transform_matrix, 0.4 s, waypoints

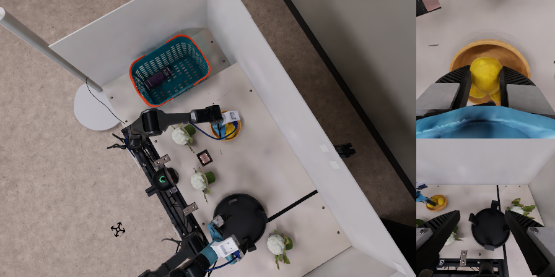R 204 -278 474, 78 3 -63, 2 -100 -2, 96. L 382 123 211, 8 -14 -99, 28 95 -11, 40. Camera 226 -17 1597, 6 9 -99, 86 -51 0
right matrix: 0.630 0.022 0.777 0.204 -0.002 -1.000 0.030 -0.278 0.777 -0.021 -0.629 0.474; gripper: 0.096
left matrix: -0.957 0.280 0.079 0.382 0.268 0.954 -0.136 0.123 -0.114 -0.109 -0.987 0.211; gripper: 0.040

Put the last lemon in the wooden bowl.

right matrix: 0.630 0.021 0.777 0.204 -0.002 -1.000 0.029 -0.278 0.777 -0.020 -0.629 0.474
left matrix: -0.956 0.284 0.073 0.382 0.273 0.953 -0.132 0.121 -0.107 -0.106 -0.989 0.196; gripper: 0.029
